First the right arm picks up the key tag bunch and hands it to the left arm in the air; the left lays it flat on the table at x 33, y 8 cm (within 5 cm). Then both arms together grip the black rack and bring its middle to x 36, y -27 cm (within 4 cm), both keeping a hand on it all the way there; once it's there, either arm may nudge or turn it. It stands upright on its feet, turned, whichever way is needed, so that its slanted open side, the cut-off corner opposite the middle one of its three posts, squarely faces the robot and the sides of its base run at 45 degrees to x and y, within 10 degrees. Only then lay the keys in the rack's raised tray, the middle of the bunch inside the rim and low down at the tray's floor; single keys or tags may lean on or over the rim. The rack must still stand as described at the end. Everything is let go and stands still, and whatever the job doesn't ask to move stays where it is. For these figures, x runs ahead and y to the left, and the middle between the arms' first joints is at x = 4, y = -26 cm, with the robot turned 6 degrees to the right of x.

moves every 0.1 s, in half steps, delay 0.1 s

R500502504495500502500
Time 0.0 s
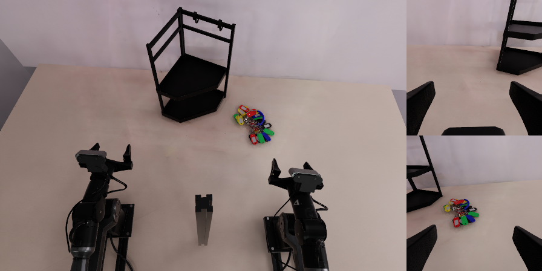C560 R574685335503530595599511493100 L428686349504528596600500495100

R500502511487500506500
R498504527472502510487
R496496542464504514487
R491496565457506515477
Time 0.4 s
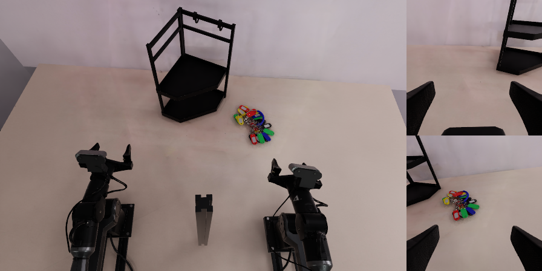C560 R574689337502545589598516489088 L428686349504528596600500495100

R486504583454508518483
R482516605452514517476
R481528617454518514483
R478540629457524511476
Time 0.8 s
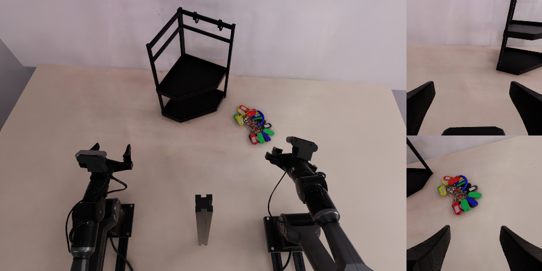C560 R572692352502570571595521477057 L428686349504528596600500495100

R479554634460526508483
R479568634464532503477
R481576633468536500484
R482574624475536497492
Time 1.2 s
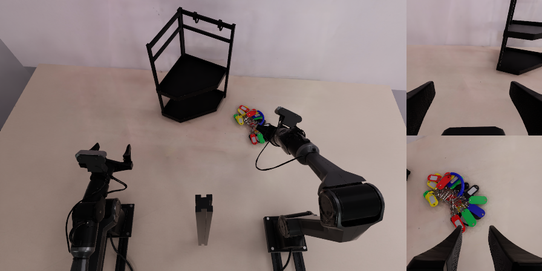C560 R568703374509585552588518456026 L428686349504528596600500495100

R486574615481536494500
R489558586488528493500
R493542560492522493500
R499520530496512494500
